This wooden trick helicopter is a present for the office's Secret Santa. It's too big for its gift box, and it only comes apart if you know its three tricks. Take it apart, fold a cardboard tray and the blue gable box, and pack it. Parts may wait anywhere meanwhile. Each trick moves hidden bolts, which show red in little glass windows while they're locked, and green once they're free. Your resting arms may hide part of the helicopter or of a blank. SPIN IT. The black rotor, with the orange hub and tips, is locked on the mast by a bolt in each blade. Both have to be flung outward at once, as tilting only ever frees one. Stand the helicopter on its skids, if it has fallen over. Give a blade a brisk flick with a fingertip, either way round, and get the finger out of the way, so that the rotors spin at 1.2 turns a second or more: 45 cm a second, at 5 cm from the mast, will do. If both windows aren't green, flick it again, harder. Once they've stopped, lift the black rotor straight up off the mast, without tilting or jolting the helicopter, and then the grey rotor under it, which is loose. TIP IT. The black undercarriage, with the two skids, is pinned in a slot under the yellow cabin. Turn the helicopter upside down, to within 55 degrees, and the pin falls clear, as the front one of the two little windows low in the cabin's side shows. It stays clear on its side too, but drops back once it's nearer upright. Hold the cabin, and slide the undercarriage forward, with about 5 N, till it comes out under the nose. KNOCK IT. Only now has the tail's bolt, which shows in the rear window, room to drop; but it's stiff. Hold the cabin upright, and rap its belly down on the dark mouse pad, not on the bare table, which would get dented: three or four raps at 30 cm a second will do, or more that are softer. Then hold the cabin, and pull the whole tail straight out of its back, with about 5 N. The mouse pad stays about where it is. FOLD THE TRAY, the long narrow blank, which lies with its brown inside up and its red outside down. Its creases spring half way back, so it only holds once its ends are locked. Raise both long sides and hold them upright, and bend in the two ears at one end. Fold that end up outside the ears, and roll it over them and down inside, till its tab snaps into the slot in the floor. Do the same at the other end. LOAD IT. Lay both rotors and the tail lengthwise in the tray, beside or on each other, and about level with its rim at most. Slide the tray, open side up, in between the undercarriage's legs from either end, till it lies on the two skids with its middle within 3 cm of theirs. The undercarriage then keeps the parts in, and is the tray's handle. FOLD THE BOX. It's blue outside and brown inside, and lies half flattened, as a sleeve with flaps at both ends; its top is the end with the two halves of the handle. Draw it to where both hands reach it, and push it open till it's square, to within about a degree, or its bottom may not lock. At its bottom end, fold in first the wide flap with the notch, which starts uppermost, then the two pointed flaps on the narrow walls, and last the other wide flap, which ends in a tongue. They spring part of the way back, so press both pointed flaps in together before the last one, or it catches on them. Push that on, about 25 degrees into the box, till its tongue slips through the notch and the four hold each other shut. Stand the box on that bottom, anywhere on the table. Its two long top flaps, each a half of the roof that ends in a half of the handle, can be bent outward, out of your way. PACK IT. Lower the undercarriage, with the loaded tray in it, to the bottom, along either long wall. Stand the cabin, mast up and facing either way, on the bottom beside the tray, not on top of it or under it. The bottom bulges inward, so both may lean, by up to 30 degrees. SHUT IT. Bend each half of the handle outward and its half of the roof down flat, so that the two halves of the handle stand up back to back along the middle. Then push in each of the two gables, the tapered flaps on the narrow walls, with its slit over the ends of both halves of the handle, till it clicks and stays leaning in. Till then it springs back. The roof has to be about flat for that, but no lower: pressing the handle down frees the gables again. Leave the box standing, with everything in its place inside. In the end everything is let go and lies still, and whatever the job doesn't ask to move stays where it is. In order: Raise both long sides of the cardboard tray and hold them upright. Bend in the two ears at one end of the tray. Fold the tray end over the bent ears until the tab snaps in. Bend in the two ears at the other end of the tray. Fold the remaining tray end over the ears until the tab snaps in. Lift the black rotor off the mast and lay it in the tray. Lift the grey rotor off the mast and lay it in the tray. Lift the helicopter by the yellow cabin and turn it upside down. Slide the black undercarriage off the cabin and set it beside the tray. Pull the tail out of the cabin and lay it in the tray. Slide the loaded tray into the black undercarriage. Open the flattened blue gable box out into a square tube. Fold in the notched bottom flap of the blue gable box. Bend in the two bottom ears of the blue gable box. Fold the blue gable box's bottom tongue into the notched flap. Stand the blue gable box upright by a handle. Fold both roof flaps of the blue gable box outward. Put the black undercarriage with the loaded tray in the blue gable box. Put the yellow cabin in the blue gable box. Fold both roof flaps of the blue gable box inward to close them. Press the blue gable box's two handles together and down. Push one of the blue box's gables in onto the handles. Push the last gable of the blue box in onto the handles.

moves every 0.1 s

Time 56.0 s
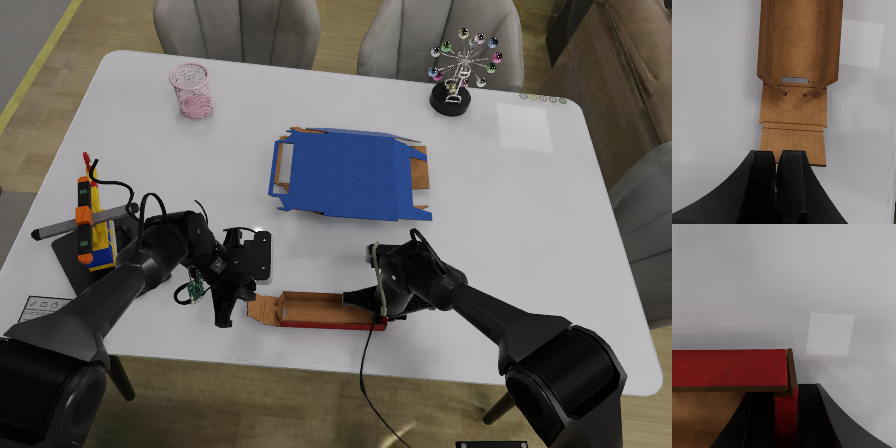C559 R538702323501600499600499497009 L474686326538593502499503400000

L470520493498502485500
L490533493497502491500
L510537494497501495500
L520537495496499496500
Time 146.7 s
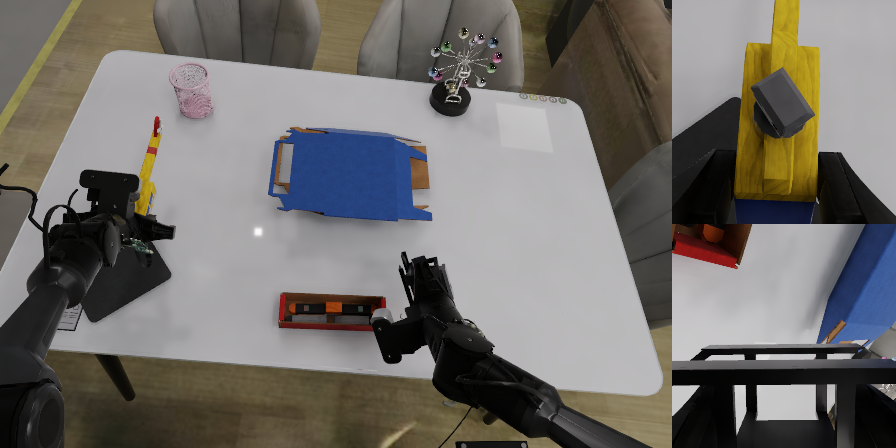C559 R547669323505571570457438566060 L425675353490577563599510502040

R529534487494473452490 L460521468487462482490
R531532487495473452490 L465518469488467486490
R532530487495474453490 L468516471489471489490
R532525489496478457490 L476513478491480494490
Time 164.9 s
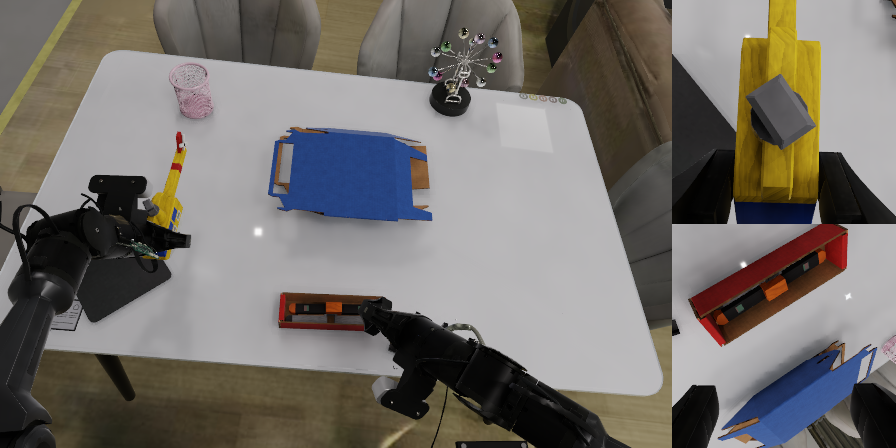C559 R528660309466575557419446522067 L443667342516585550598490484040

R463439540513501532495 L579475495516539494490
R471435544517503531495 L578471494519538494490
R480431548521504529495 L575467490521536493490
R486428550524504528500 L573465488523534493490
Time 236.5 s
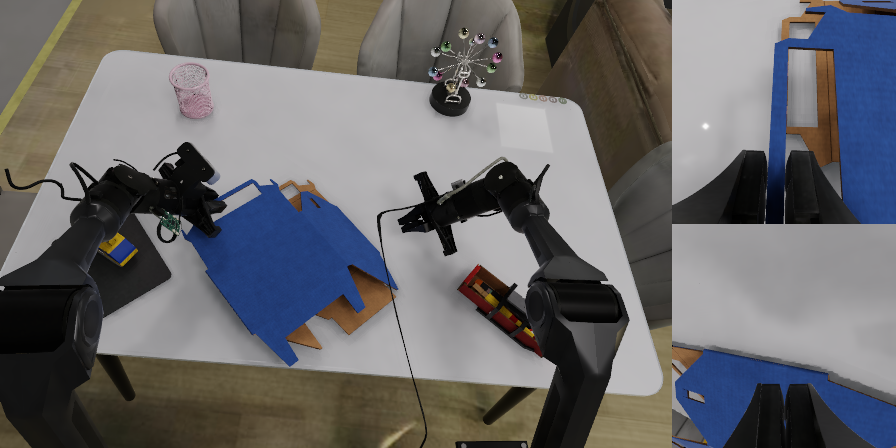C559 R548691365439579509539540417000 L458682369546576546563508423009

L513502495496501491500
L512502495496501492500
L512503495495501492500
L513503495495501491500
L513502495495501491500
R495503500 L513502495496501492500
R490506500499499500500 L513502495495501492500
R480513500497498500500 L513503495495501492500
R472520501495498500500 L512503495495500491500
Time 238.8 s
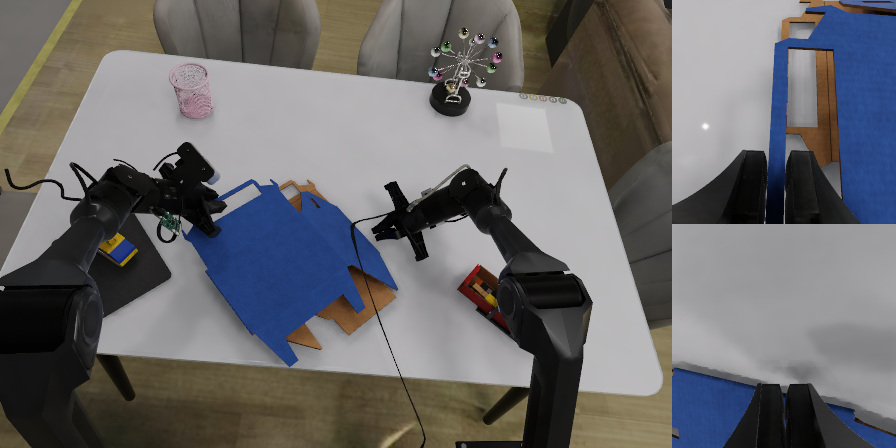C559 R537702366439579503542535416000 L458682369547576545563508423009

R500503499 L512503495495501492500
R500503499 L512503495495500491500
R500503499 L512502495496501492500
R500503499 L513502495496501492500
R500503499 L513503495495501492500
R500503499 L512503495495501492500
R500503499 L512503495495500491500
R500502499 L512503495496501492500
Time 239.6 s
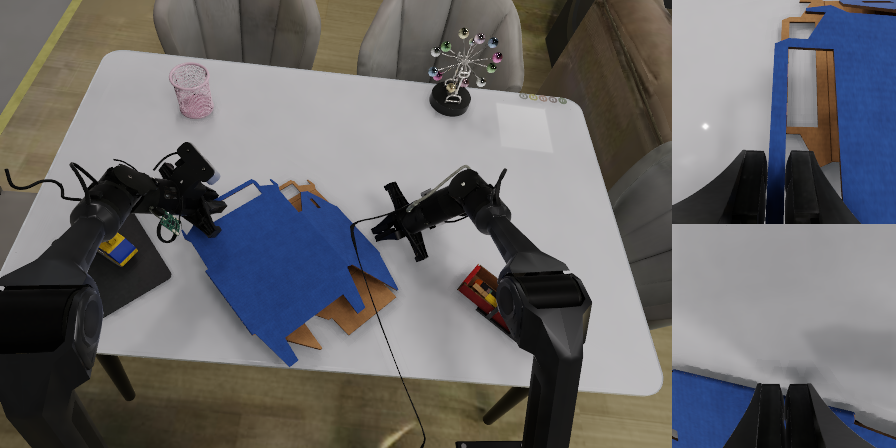C559 R537702366439579503542535416000 L458682369547576545563508423009

L513503495496501492500
L513502495495501492500
L512503495495501492500
L512503495495500491500
L512502495496501492500
L513503495496501492500
L513503495495501492500
L519503502495501491500
L525503509495500491500
L529500513495500492500
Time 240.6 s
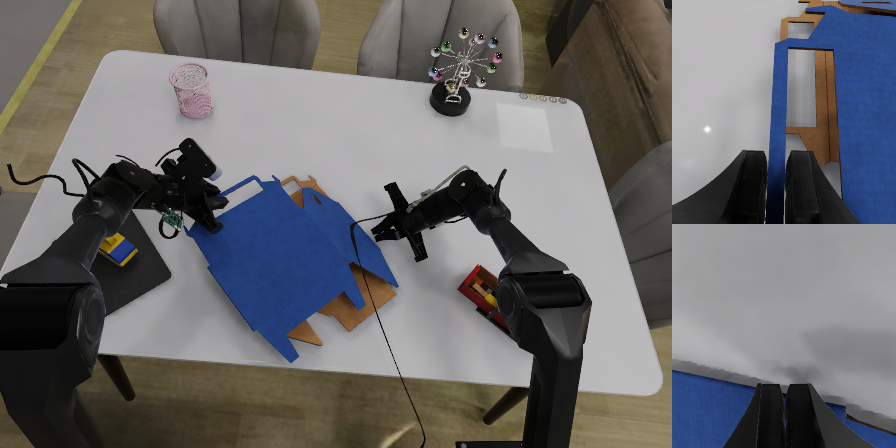C559 R537702366439579503541535416000 L460681371547575546563509422009

L531499512494500492500
L532496510494500492500
L535493509493499490500
L538492509493499489500
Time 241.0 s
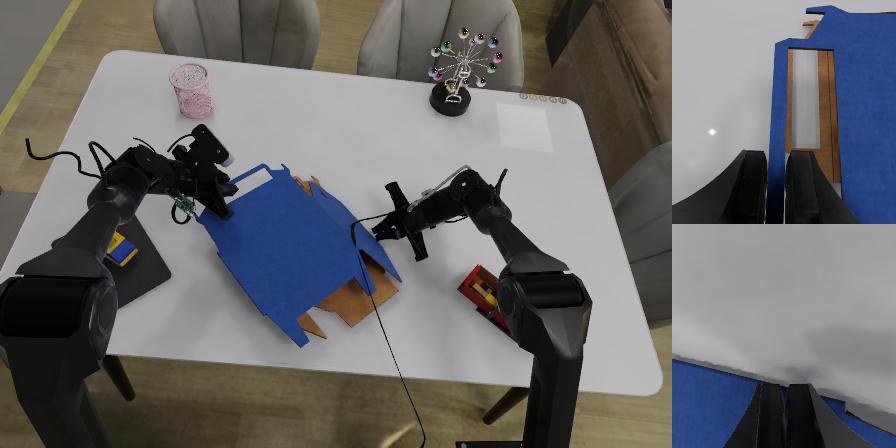C559 R537702366439579504541536416000 L463678376546576547562511422009

R499500498 L539493509492500489500
R499501498 L539497510492500490500
R498501497 L539499510492500491500
R498501497 L540501510492500491500
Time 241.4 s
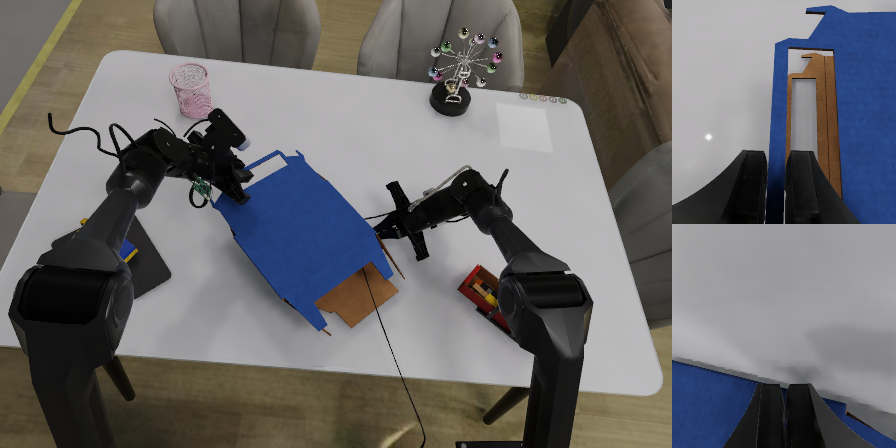C559 R538702367439579505540536416000 L470674381547575546562509422009

R497501497 L540502510493500491500
R497500497 L539504511493500492500
R497500497 L538505512494500492500
R497500497 L530505506494500492500
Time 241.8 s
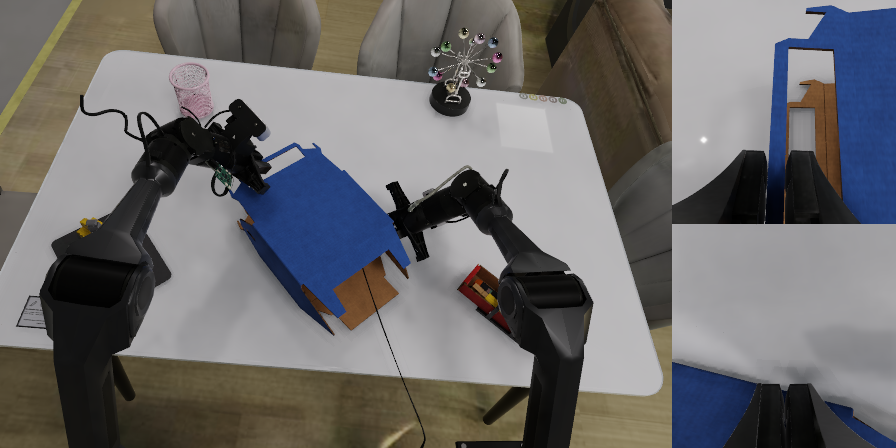C559 R538702366439579504541536416000 L479674387548575545562507422009

R497500497 L522504500494499493500
R497500497 L516503497494499493500
R497500497 L515502496495499493500
R498500497 L515502497496499493500
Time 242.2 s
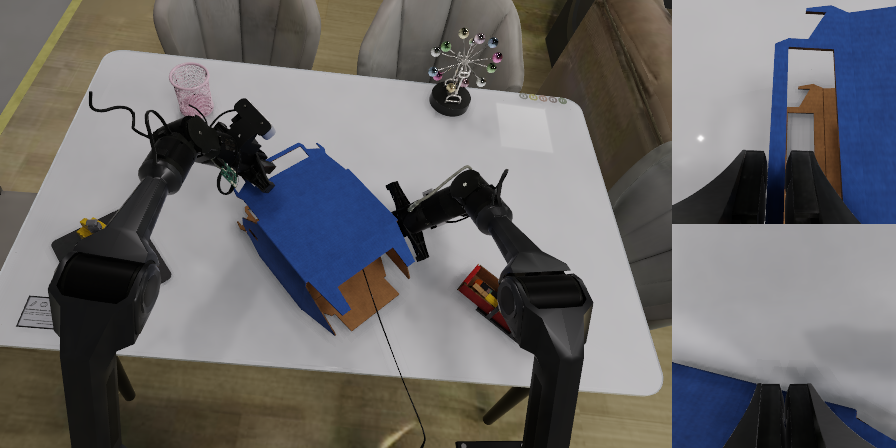C559 R538702366439579504541536416000 L480674388548576544562506422009

R498500498 L514502497496499493500
R499500498 L514502497496499493500
L514502497496499493500
L514502497496499493500
L514502497496499493500
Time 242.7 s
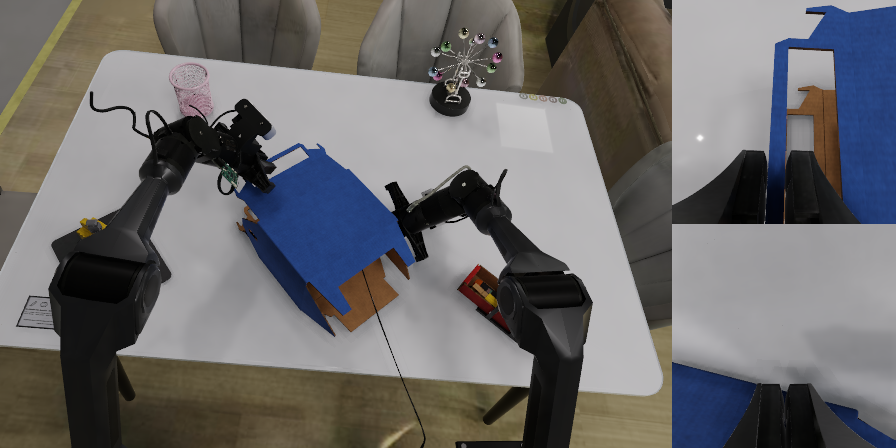C559 R537702366439579504541536416000 L481675387548576543562505422009

L513501497496500493500
L511500497497500494500
L507498498498500496500
L504497499
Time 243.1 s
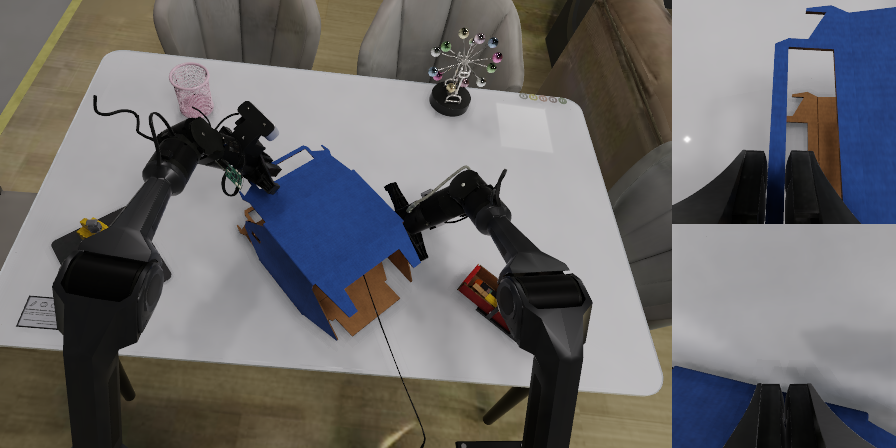C559 R537702366439579503541535416000 L483676387551575541563501422009

L503498499
L503498499
L503497499
L503497499
L503497500
L503498500
L503498499
L503497499
L503498499
L503497499
L503497499
R508492504502501500500 L503498499
R517484507503501500500 L503497499
R526475510505502499500 L503497500
R532467513507502499500 L502497500
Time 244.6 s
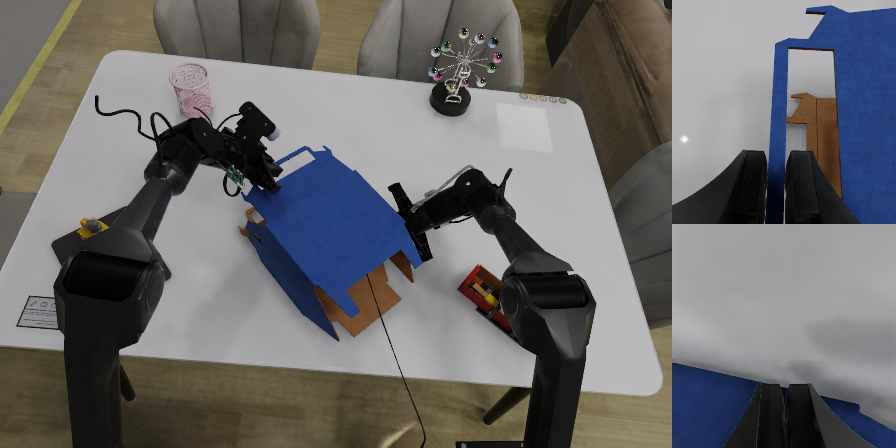C559 R540700365439579502542534416000 L484676387551575541563500422009

R541459513514501497500 L500497500
R546455509519499496500 L500498500
R553454503523497494500 L490497490501495499500
R557454500525497493500 L481497479501489499500
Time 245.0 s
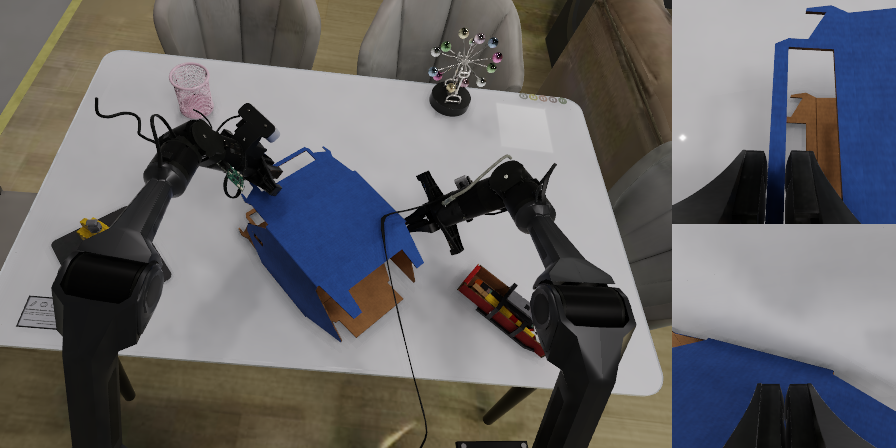C559 R552687364441580512546545423000 L483676385551575542565499424009

R559454500527495491500 L473496472501485499500
R559454499529494491500 L469494471502483500500
R538465498529488492500 L468494471502483500500
R517477496529482493500 L466495472502482500500
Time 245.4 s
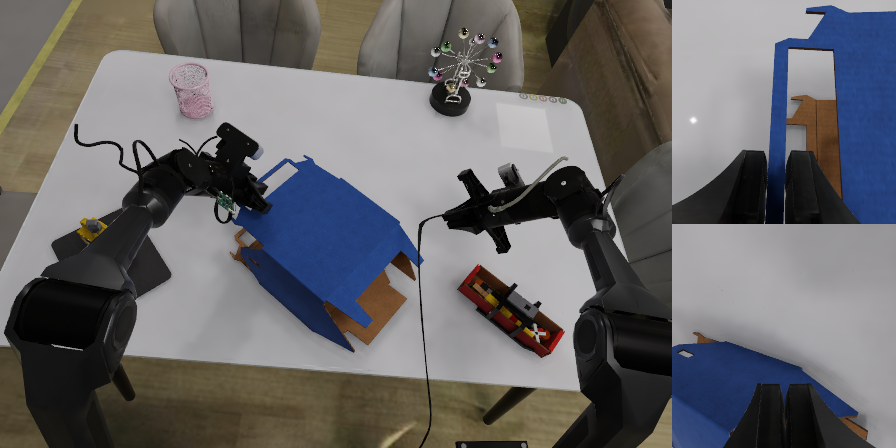C559 R566675360445580525559558444000 L476675374543575550577499436009

R493488494530474494500 L465497473501482500500
R478494491531469495500 L465498473501482500500
R472496489534467495500 L464500472501482501500
R471497488535467494500 L464501472501483502500
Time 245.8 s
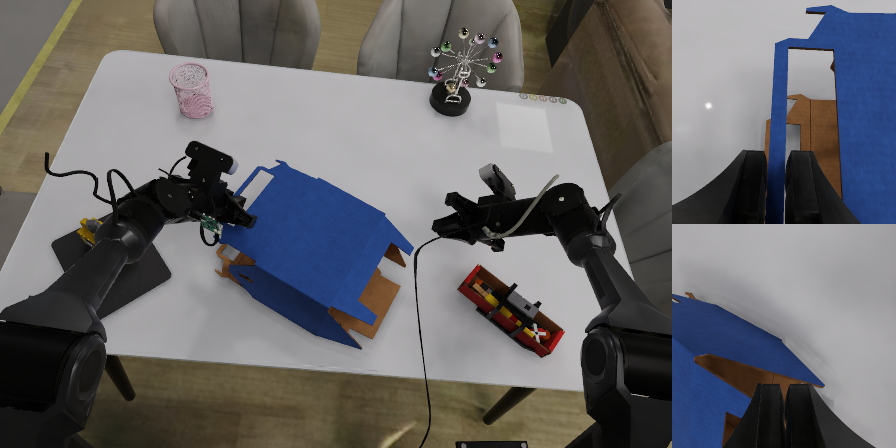C559 R560673355440575527574565482000 L468673365535574557587497450009

R474499487537468493500 L464503472501483502500
R476500486537469492500 L464504473500483502500
R478502484537469491500 L467505476500485503500
R480504483537470490500 L470505480500487504500
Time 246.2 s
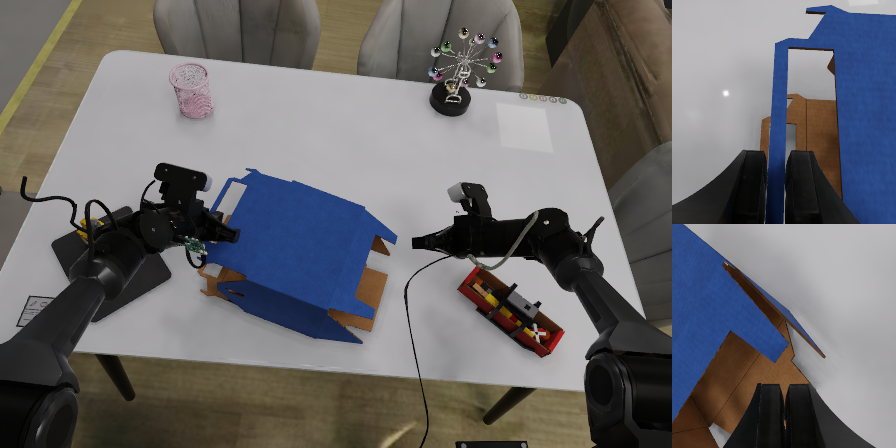C559 R548674347434570529574553542000 L459671354524574563595495469009

R484506482537472488500 L475506487500491504500
R486508481537473487500 L479506492501494504500
R491509484532478488500 L484506498501497504500
R494510486528481489500 L488506502501499505500
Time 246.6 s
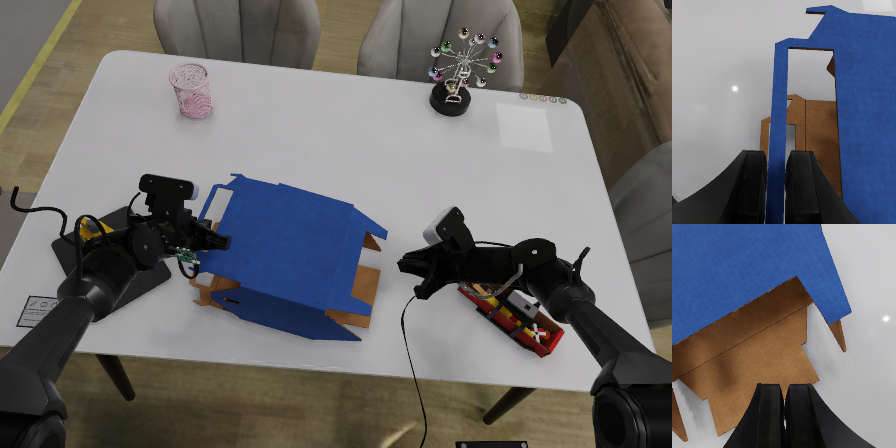C559 R542675338434567533559520578000 L455671351520574564597495476009

R498509492520488491500 L490506504501500505500
R500507497514492493500 L490507504501500505500
R502505502507497496500 L490507504501500505500
R503504505503500499500 L491506504501500505500
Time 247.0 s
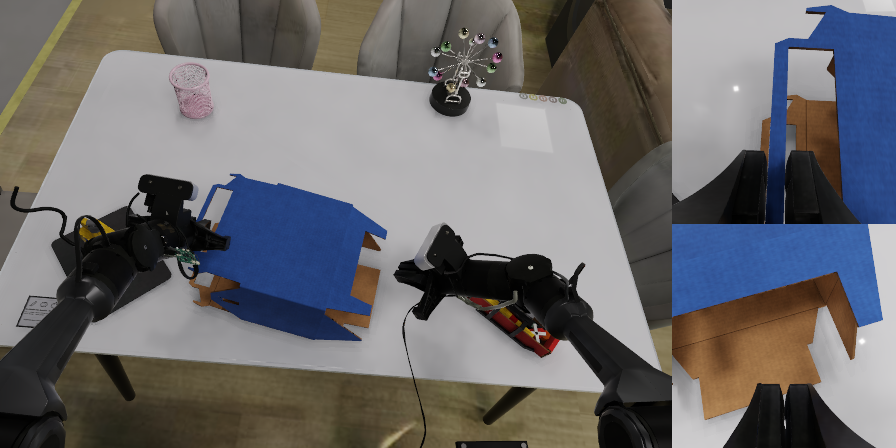C559 R541676335435567535550504587000 L455671351519574564597495476009

R503504506 L491506505501500504500
R503504506 L490507505500500504500
R503504506500503500500 L490507505500500505500
R504504506500503500500 L491507504500500504500
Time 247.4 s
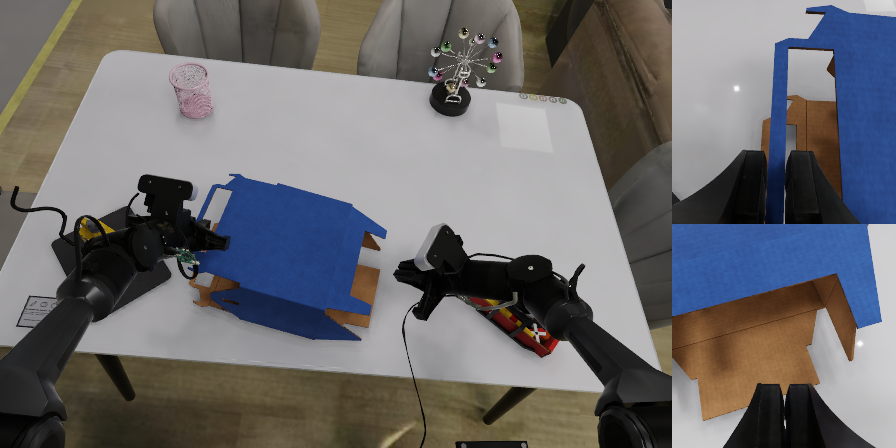C559 R541676335435567536550503587000 L455671351519574564597495476009

R503504505 L492506504501500504500
R503504504 L492506505501500504500
R503504504 L492506505501500504500
R503504504 L491507505500500504500
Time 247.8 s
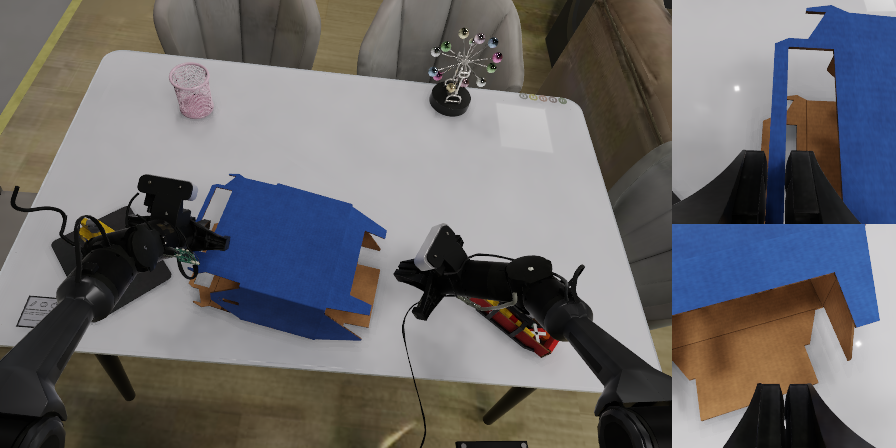C559 R541676335435567536550502586000 L454671351519574564597496476009

R503503504 L491506505500500504500
R503503504 L491506505501500504500
R503503504 L492506505501500504500
R503503504 L492506505500500504500
R503503504 L491506505501500504500
R502503504 L491506505501500504500
R501503503 L491507505500500505500
R501503502 L492506505500500504500
R501503502 L492506505501500504500
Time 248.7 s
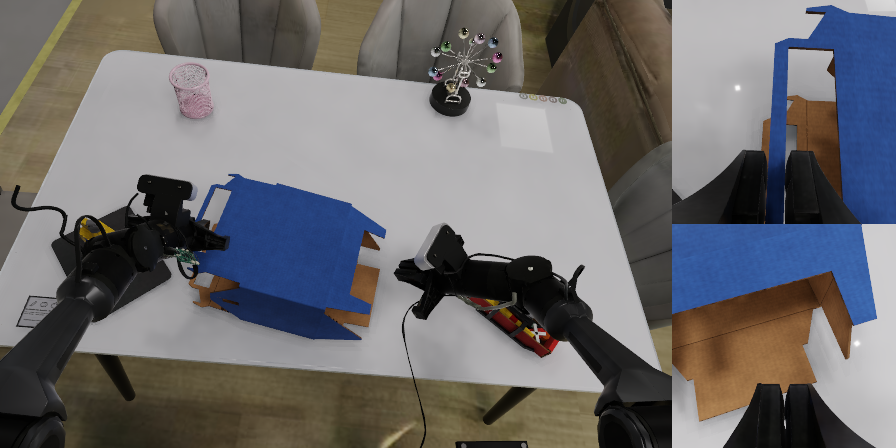C559 R541676336435567537551502586000 L454671351519574564597496477009

R501503502 L491506505501500504500
R501503501 L491506505501501504500
R501503502 L491506505501501504500
R501502502 L492506505501501504500
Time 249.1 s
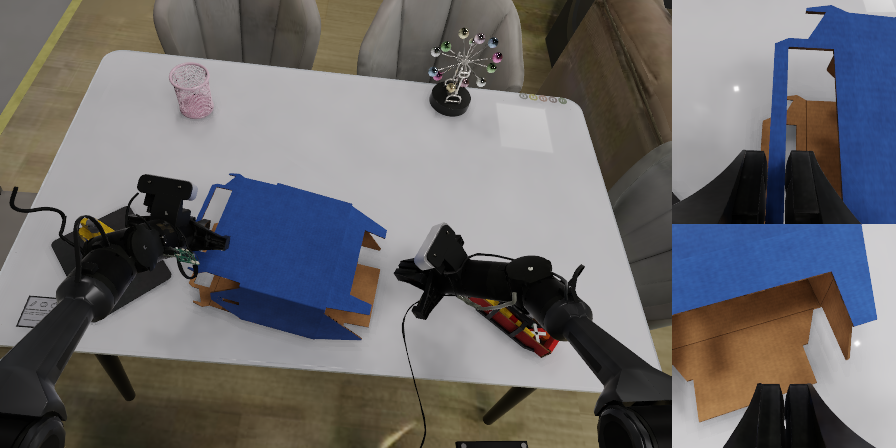C559 R541676336435566537551502586000 L455671351519574564597495476009

R501503502 L492507504500500505500
R501502501 L491507504500500505500
R501502502 L491507504500500504500
R501502502 L491506505501500504500
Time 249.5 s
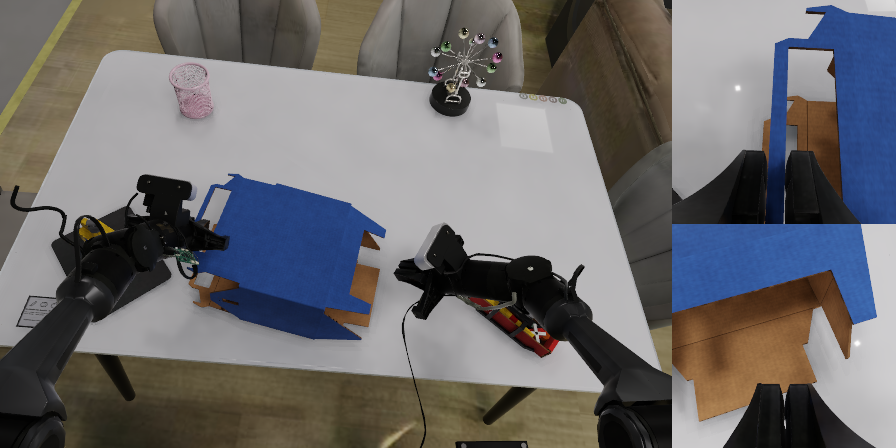C559 R541676336435567537551502586000 L454671351519574564597496477009

R501502501 L492506505501500504500
R501502501 L492506505501500504519
R501502502 L492506505501500504519
R501502502 L492506505500500504512
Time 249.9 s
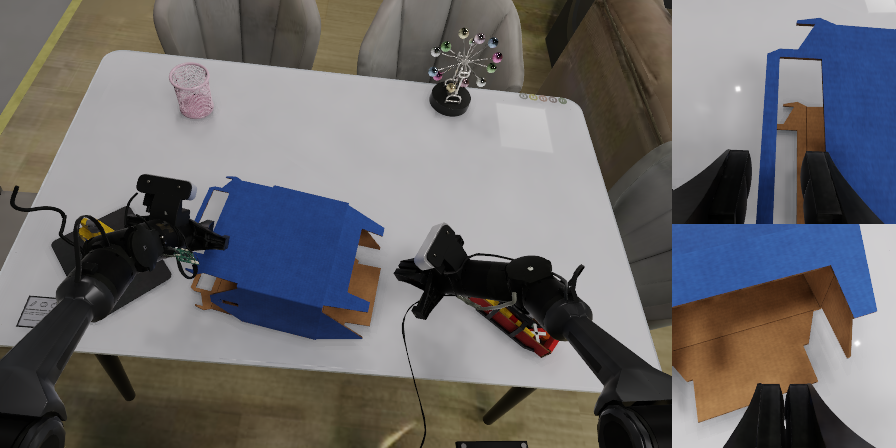C559 R541676336435567537551502586000 L454671351519574565597496477026

R501502501 L491507504500500504500
R501502501 L491507504500500504500
R501502502 L492507504500501505500
R501502502 L492507504500501505500
R501502501 L492507504500501504500
R501502501 L492507504500501504500
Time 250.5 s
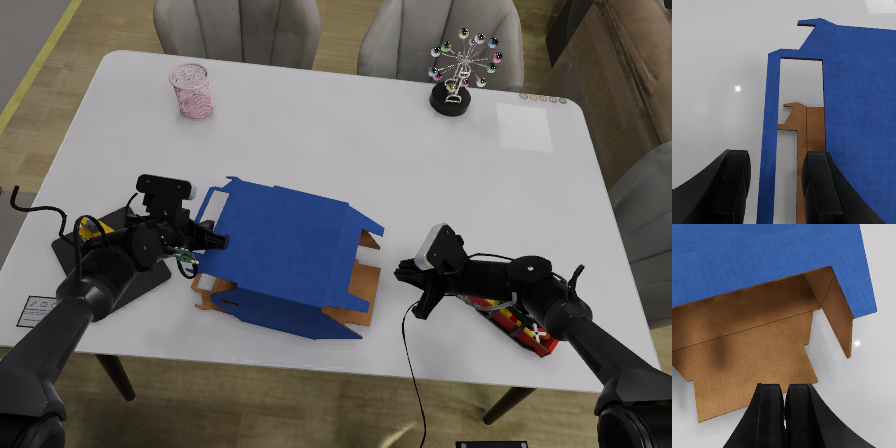C559 R541676336435567537551502586000 L454671351519574565597495477027

R501502502 L491493500500501505500
R501502501 L491479496500501505500
R501502502 L504479495498503505500
R501502501 L516485497497505506500
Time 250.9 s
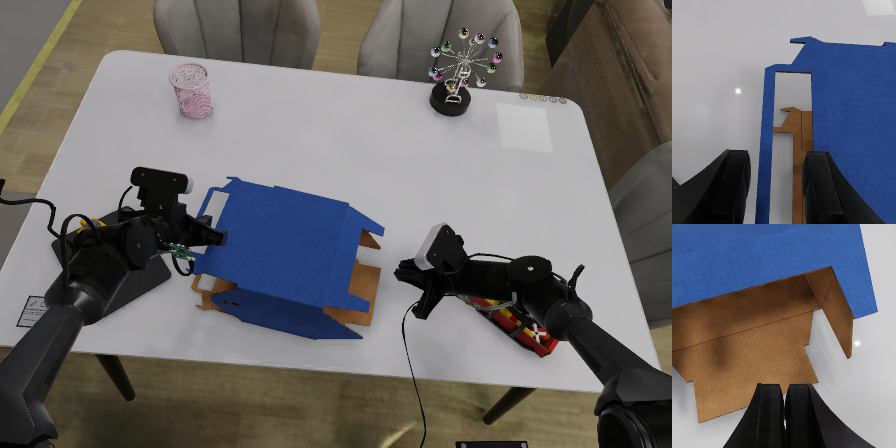C559 R541676336435567537551502586000 L455663349519574565597496476027

R501502501 L533497499494507506500
R501502502 L543504501493509506500
R501502502 L548508503492509506500
R501502501 L549512505492509507500
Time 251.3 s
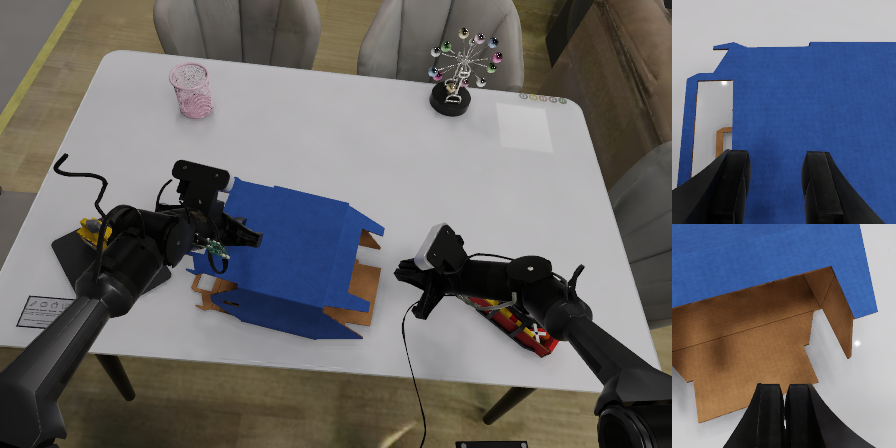C559 R541676336435567537551502586000 L471660347524578558595495468027

R501502501 L549513505492509508500
R501502502 L549512505492510508500
R501502502 L537518506494508507500
R501502501 L525524506496506507500
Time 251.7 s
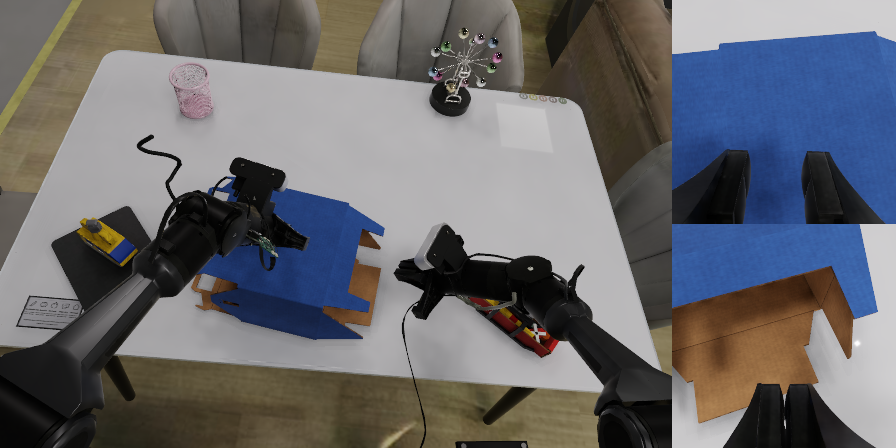C559 R541676336435567537551502586000 L488662346527583549591494460027

R501502501 L510522507498504507500
R501502502 L501516508500503506500
R501502501 L496510508501502506500
R501502501 L495508508501502505500
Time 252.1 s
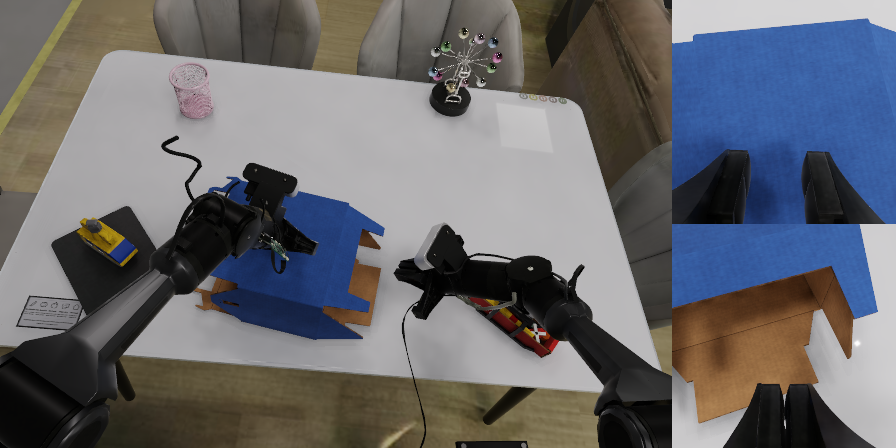C559 R541676336435567537551502586000 L491664345526584547591494459027

R501502502 L495508508501502505500
R501502501 L494509508501502506500
R501502501 L494510508501502506500
R501502502 L494510507501502506500
R501502502 L494510507501502506500
R501502501 L494509507501502506500
R501502501 L494510507501502506500
R501502501 L494510507501502505500
R501502502 L494509507501502505500
R501502502 L494510507501502506500
R501502501 L494510507501502506500
R501502501 L494509507501502506500
R501502501 L494510507501502505500
R501502501 L494510507501502505500
R501502501 L494510507501502506500
R501502501 L494510507501502506500
R501502501 L494509507501502506500
L494510507501502505500
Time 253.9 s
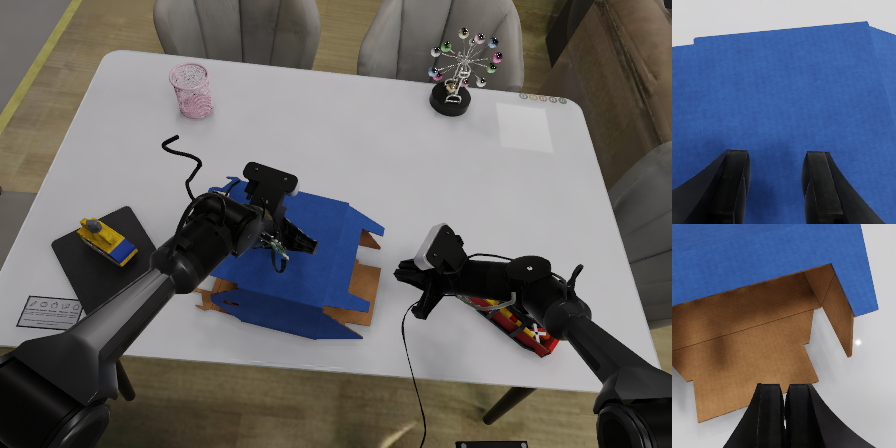C559 R541677336435567537551503586000 L491664346526584547591495459027

L494510507501502505500
L494510507501502506500
L494510507501502506500
L494510507501502506500
L493515508501501505513
L493521510501501505513
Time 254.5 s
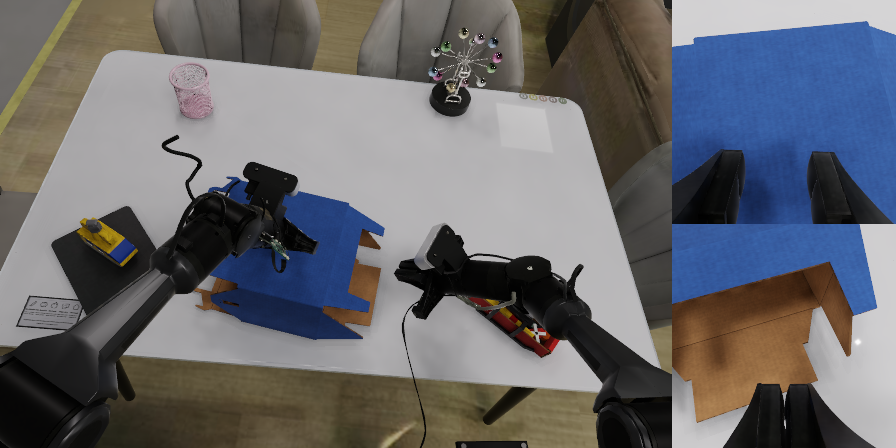C559 R541677336435567537551503586000 L491664346526584547591495459036

L492526510500501506507
L491530510499501506500
L489530506498501507500
L488529503497501508500
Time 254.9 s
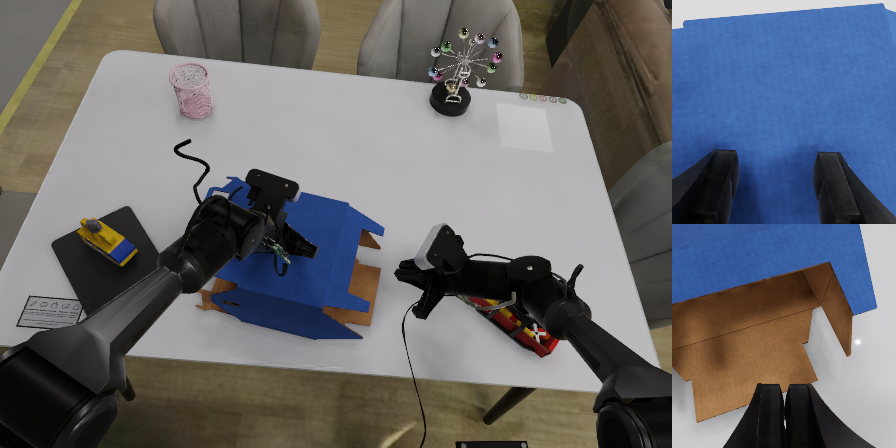C559 R541677336435567537551503586000 L491670346525585545591495459039

L488528500496501508500
L487529499494501508500
L485531494494501509500
L484533490493501509500
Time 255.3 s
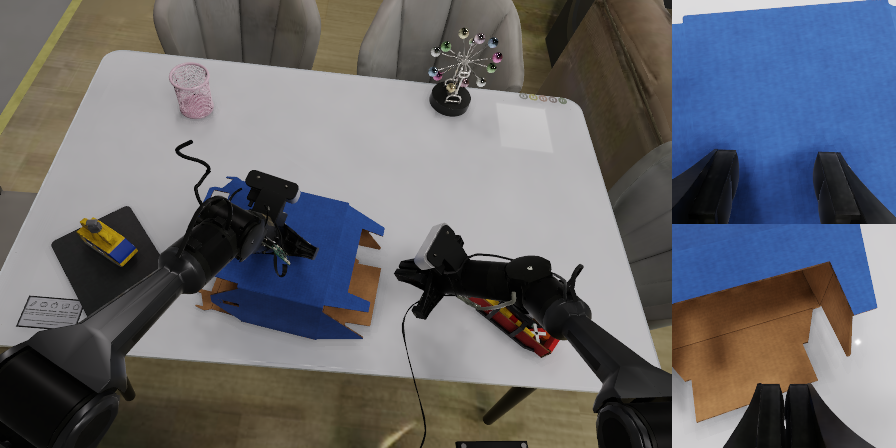C559 R541677336435567537551503586000 L491670346525585545591495459039

L483536486492501510500
L481538482491501510500
L481540478489501511500
L480542476487501511500
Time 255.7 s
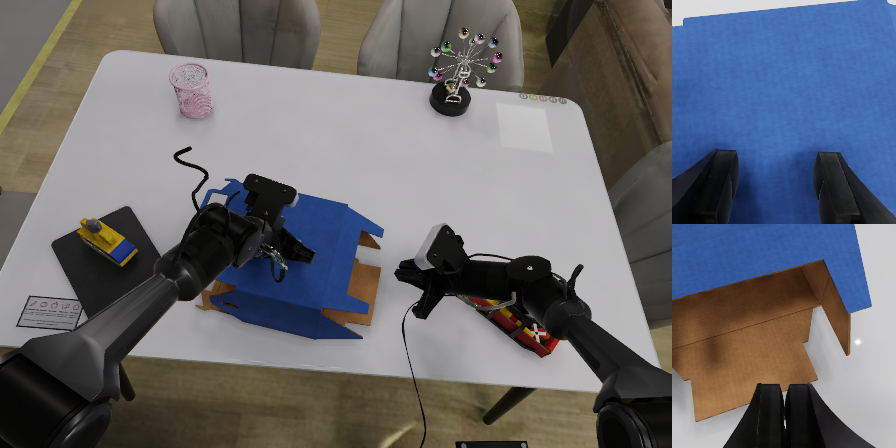C559 R541677336435567537551503586000 L490670344525585547591496458039

L480542479487500511500
L481542482488500511500
L481542483488500511500
L482542484488500511500
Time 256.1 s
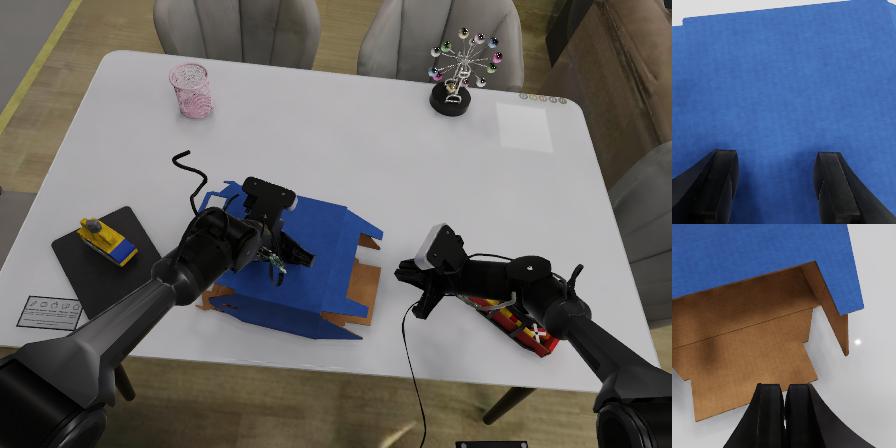C559 R541677336435567537551503586000 L490670343525585547591496458039

L482542485488500511500
L482542486488500511500
L482542486487500511500
L482542486487500511500
R494496500499499499500 L481542484488500511500
R488492499498499497500 L481542483488500511500
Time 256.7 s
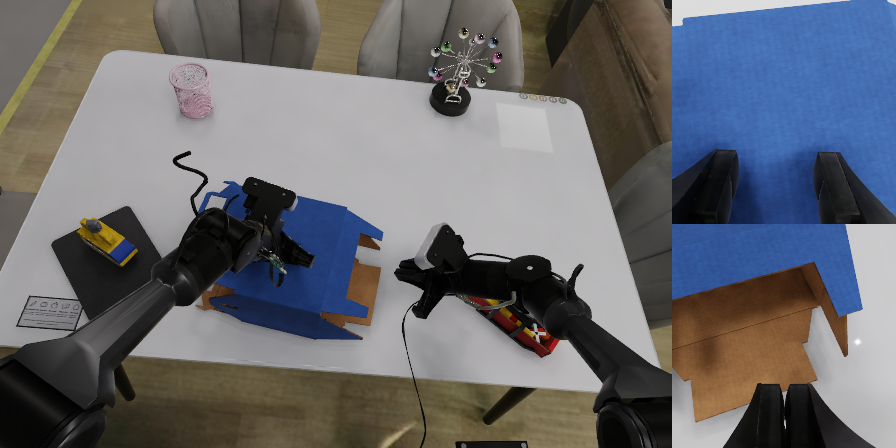C559 R541677336435567536551503586000 L490670343525585547591496458039

R476484498497497495500 L481542482487500511500
R466478495496496492500 L481542481488500511500
R461476495496495491500 L481542482488500511500
R461476496497496491500 L481542483488500511500
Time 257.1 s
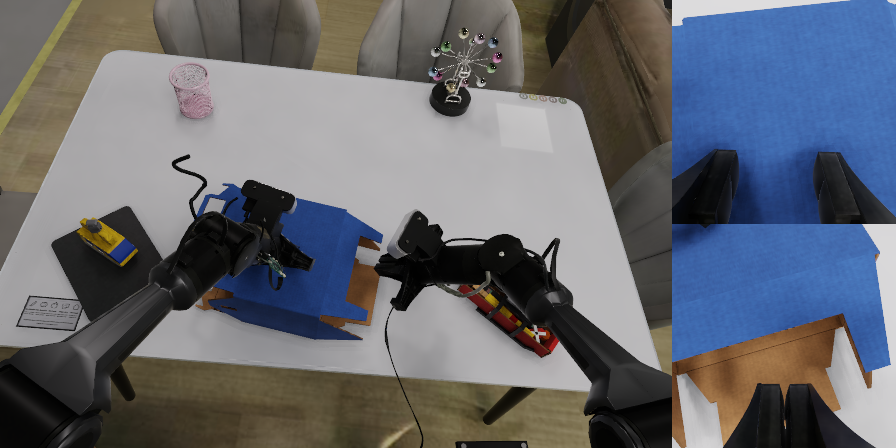C559 R530671336439573529547505588000 L489670342525585547591496458039

R464487499498498494500 L481542485488500510500
R468500503499499496500 L482542486488500510500
R478513505 L482542486488500511500
R486518507503501499500 L482542486488500511500
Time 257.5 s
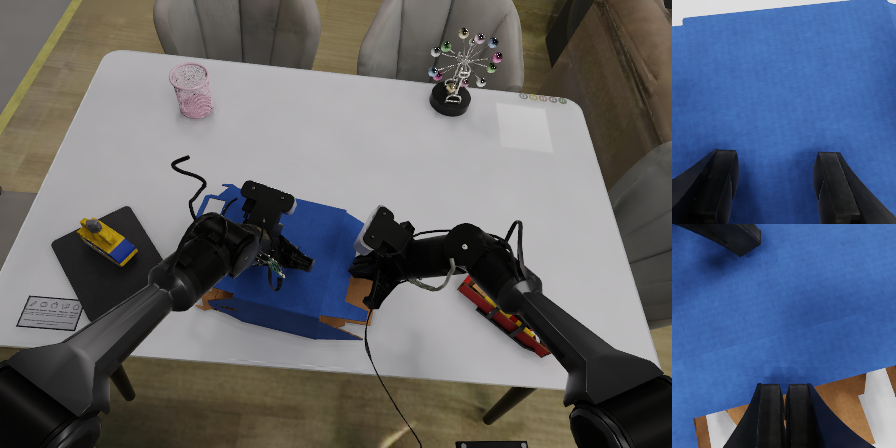C559 R520672334441577522544508589000 L489670341525585547591496458039

R490519510505502499500 L482542486488500511500
R490520509505502500500 L482542487488500511500
R486517508504502500500 L482542487488500511500
R482514508504502499500 L481542487488500511500
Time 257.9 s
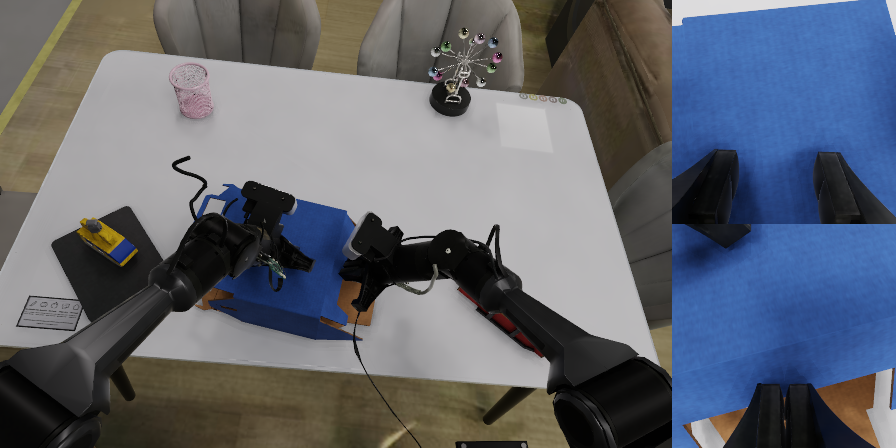C559 R517679336441577524545507589000 L489670341525585547591496458039

R481508508504502499500 L481542487488500511500
R479503508504501499500 L481542487488500511500
R484497508504501500500 L481542487488500511500
R490493507505501500500 L481542487488500511500
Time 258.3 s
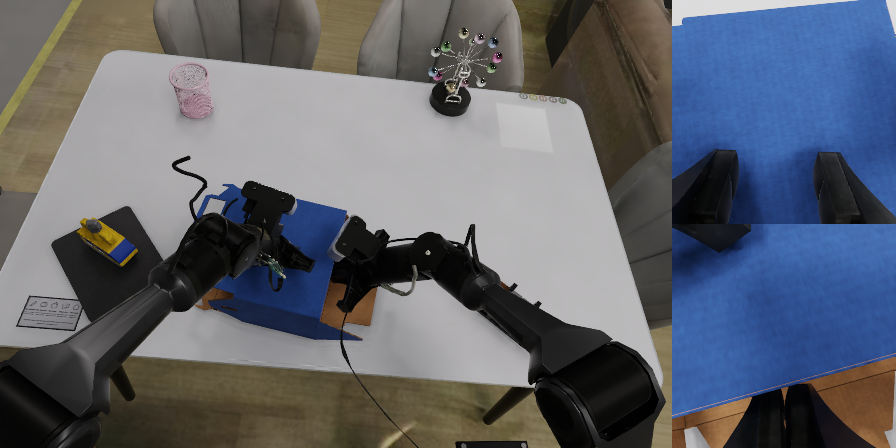C559 R512683336441578522545508589000 L489670341525585547591496458039

R504493505506501500500 L481542487488500511500
R515494503506501500500 L481542487488500511500
R521495502506501500500 L481542487488500511500
R524494502506501500500 L481542487488500511500
